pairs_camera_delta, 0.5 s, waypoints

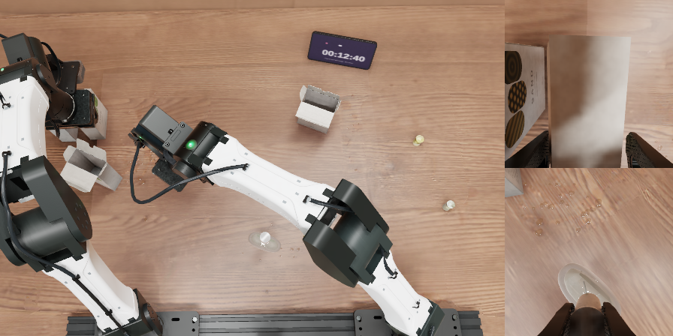R -157 -8 864, -33 7 94, 57 -78 26, 18. L -354 -105 894, 3 8 100, 100 -6 -3, 48. Camera 905, -1 -32 -95

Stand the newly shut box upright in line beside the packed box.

R: position x=+0 y=+1 z=+2 rotation rx=-0.1 ry=-0.1 rz=+0.0 grip=-4 | L: position x=-3 y=-21 z=-32 rotation rx=+5.5 ry=-1.4 rz=+0.9 grip=+1
